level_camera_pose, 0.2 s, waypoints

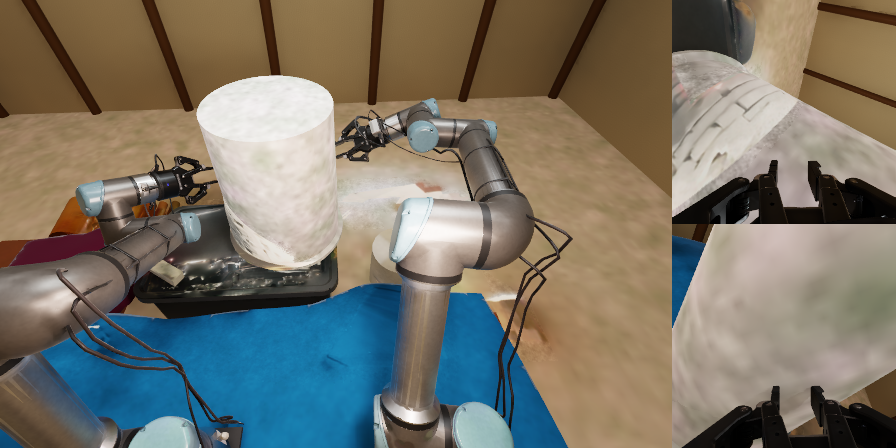R -6 587 870, -89 45 7, -25 -62 75, 36. L -383 586 750, 61 35 71, -13 -84 52, 36. Camera 945, -1 73 68, 100 2 0
R499647467411545507475438575036 L404647438561535571487416552036

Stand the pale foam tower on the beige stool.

R522646466412544515482438576036 L428646446568535564492416554036
